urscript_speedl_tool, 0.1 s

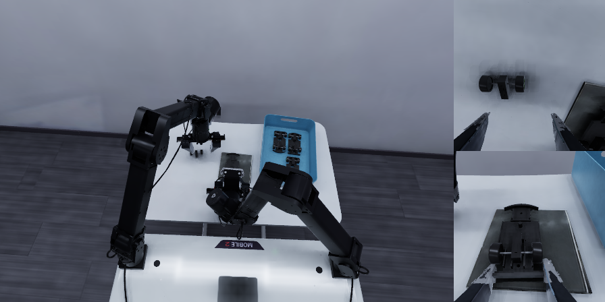R 29 916 470, 5 39 92, 100 1 -6, 49. L -84 883 570, -3 100 -2, 100 3 7, 61. Camera 938, 1 84 54, 100 -1 0

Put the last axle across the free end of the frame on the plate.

speedl(in_tool([0.000, 0.000, 0.000, 0.00, 0.01, 0.02]), a=5) # right
rq_move(142) # right
speedl(in_tool([0.017, -0.025, 0.003, 0.00, 0.02, 0.01]), a=5) # left
rq_move(82) # left
